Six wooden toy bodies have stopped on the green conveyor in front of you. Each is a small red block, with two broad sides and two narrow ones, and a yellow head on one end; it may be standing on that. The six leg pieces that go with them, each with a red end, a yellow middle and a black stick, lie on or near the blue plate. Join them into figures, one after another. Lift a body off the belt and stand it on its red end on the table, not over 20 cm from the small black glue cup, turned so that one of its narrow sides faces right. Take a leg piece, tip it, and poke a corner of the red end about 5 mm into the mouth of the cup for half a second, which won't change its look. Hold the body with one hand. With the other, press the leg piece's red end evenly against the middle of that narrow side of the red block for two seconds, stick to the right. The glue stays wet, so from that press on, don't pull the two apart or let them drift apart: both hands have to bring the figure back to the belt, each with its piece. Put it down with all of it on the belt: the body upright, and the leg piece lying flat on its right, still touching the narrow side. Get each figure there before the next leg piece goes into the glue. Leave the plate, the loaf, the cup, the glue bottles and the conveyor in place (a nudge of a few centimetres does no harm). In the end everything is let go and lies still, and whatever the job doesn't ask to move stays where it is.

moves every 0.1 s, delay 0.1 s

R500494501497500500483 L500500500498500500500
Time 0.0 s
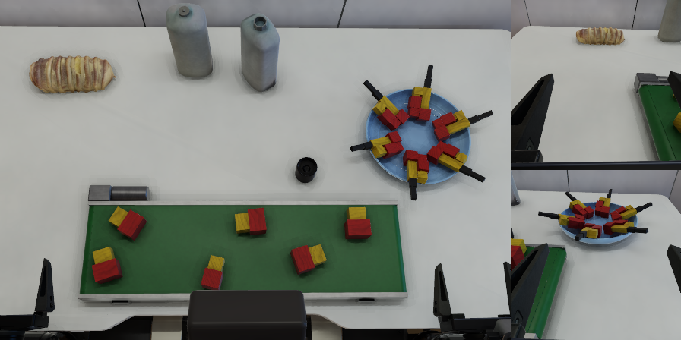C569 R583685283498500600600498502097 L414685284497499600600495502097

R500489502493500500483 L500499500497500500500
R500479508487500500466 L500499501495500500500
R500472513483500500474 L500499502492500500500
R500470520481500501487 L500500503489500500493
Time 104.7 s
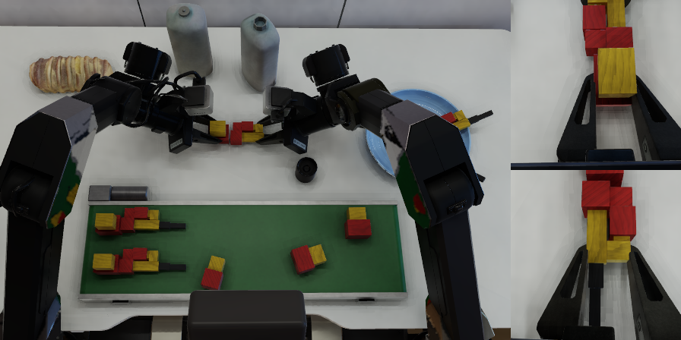C569 R504715349423564500501500600031 L487714349577564501500501400028

R496500501
R497499501
R497499501
R497499501
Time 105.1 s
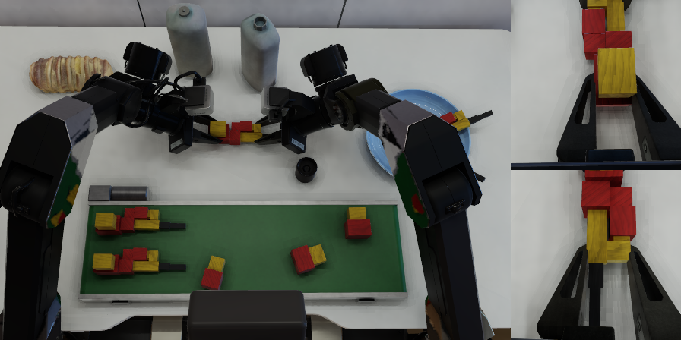C569 R504716349423564501501501600031 L487714349577564501501500400028

R497499501
R497499501
R497499501
R497499501
R497499500
R497499501
R497499501
R497499501
R497499500
R498499500
R497499500
R497499500
R497499500
R497499500
R497499500
R497499500
R498499500
R497499500
R497499500
R497499500
R497499500
R497499500
R497499500
R497499500
R497499500
R497495500 L500497499
R497491500 L500493499
R498483500 L500484500
R498477501 L501476500
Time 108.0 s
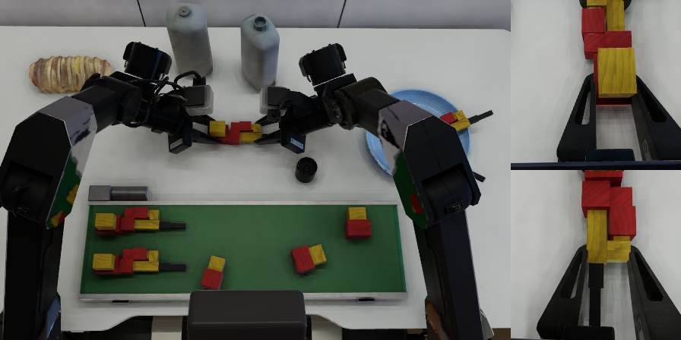C569 R503714349424565500501501600031 L486714348576565499501498400028

R499471496 L501470497
R499469492 L501467493
R499476482 L501472484
R499485476 L501479478503501499490
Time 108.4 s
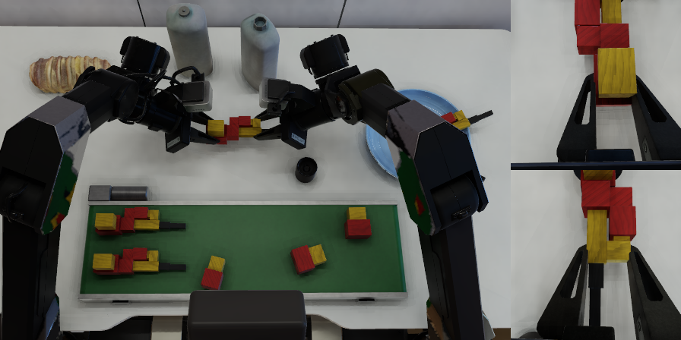C569 R503705347424565502502500600031 L486706346576565499501498400028

R499492469 L501484472
R499494469 L502485472503500498490
R499494469 L502486472503500498490
R498493469 L501485472504501498490
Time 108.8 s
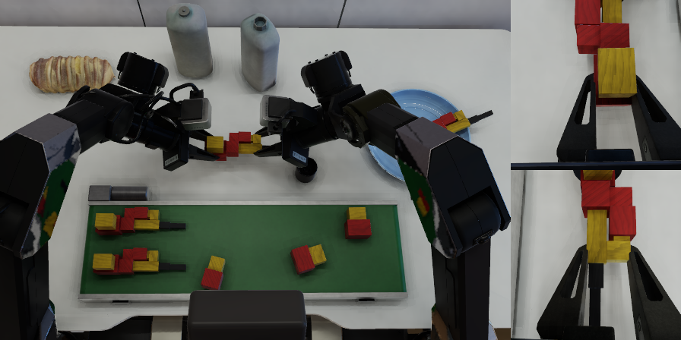C569 R503704336424565501502501600031 L486705334575566499501497400028

R498493469 L501485473503501498490
R498493470 L501485473503501498490
R499494470 L501485473504500498490
R498494469 L501486473504500498490
